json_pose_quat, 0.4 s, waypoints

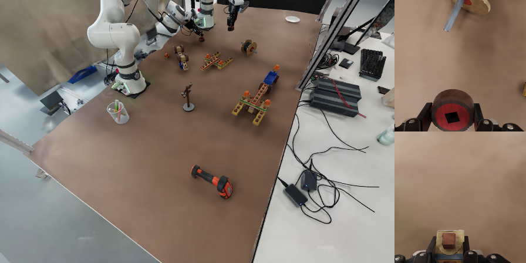R 90 255 59, 58 47 -66, 63 -78 0, 32. L 346 274 152, 0 1 -100, -3 -100 -1, 52. Camera 821 -1087 765, -29 48 -83, 87 49 -2
{"right": {"position": [0.090, 0.255, 0.059], "rotation": [0.139, -0.860, -0.304, -0.386], "gripper": 0.032}, "left": {"position": [0.346, 0.274, 0.152], "rotation": [0.003, -1.000, 0.014, 0.001], "gripper": 0.052}}

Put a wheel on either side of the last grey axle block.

{"right": {"position": [0.090, 0.254, 0.055], "rotation": [0.136, -0.861, -0.305, -0.384], "gripper": 0.000}, "left": {"gripper": 0.011}}
